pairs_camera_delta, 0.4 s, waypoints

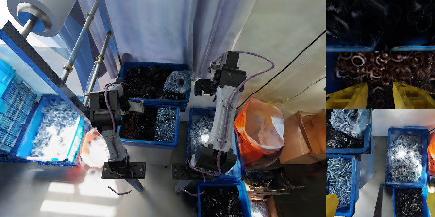R 204 -74 768, -1 6 100, 100 4 1, 94. L -184 38 1036, 21 53 82, -7 85 -53, 26. Camera 926, 1 -50 -87

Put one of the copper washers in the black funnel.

L: position x=-1 y=+8 z=+1 rotation rx=-1.5 ry=+0.6 rz=+0.3 grip=-1
